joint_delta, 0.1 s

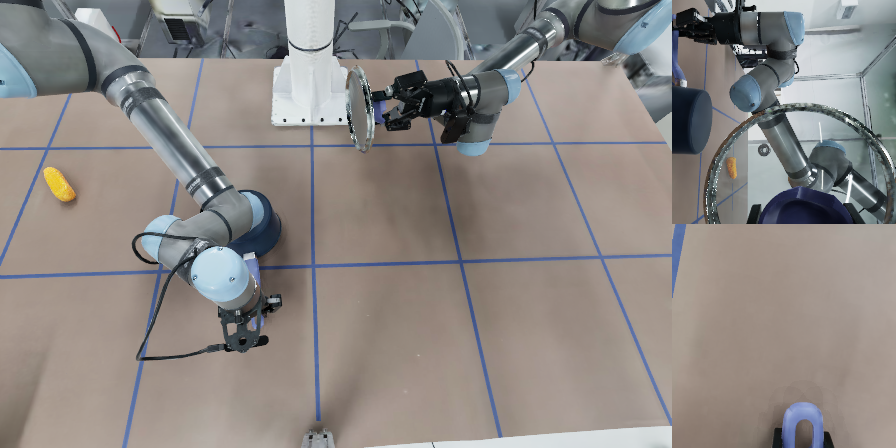R joints 48 -27 35 -63 119 46, 720 -147 30, 4 1 -100, 12 -99 0, 30. L joints -28 -105 -92 -208 -97 -108, 363 127 314, 19 -98 0, -1 -1 100, 63. Camera 854 -1 808, -42 6 -91, 6 100 4

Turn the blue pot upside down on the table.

R495511464531494505470 L500500500500500500459
